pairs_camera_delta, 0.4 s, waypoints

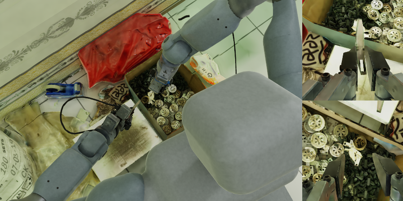R 12 -44 1342, -25 42 87, -89 -46 -3, 36. L -76 36 1323, 39 -38 84, 81 58 -11, 11. Camera 1479, 0 -25 -97

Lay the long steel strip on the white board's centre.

R: position x=+63 y=-17 z=+94 rotation rx=+4.3 ry=+0.8 rz=-8.1 grip=+14 | L: position x=-60 y=+108 z=+12 rotation rx=+6.3 ry=+9.1 rz=+4.5 grip=-11
